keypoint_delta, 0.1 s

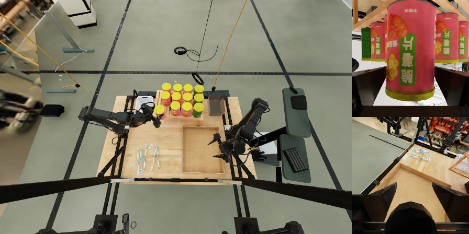R 230 819 118, -79 57 -20, -36 -18 91, 79. L -121 728 366, 73 34 60, -64 0 77, 69. Camera 1014, -1 91 41, 100 1 0

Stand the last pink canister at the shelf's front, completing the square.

R500500500502501496499499504 L502502506507500493494500509
